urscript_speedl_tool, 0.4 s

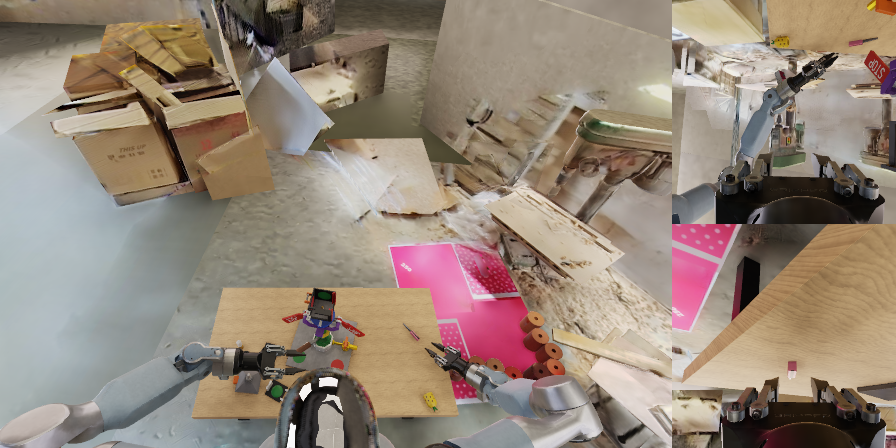R 398 1285 533, -53 49 69, -80 -2 -60, 36. L -75 995 363, 99 15 5, -5 3 100, 42. Camera 1676, 2 74 68, 100 -2 0

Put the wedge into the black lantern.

speedl(in_tool([0.004, -0.001, 0.004, 0.02, -0.03, 0.01]), a=5) # right
rq_move(169) # right
speedl(in_tool([0.000, 0.000, 0.000, 0.00, 0.00, 0.00]), a=5) # left
rq_move(151) # left
